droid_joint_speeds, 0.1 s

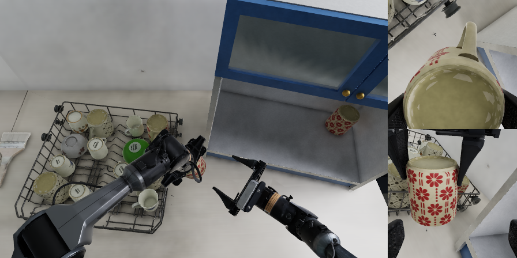R joints 5 70 -13 -57 -49 8, 259 -141 206, 68 69 -24, 72 -56 41, 99. L joints -49 109 -94 4 60 -97, 302 -32 195, 29 -20 -94, 66 -67 35, 80. Camera 11 -2 871, 52 -7 -85, -6 -100 4

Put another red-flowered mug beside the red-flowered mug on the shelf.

[0.12, 0.06, -0.01, 0.09, 0.02, -0.13, 0.00, -0.06, 0.09, -0.10, 0.02, 0.06, -0.19, 0.36]
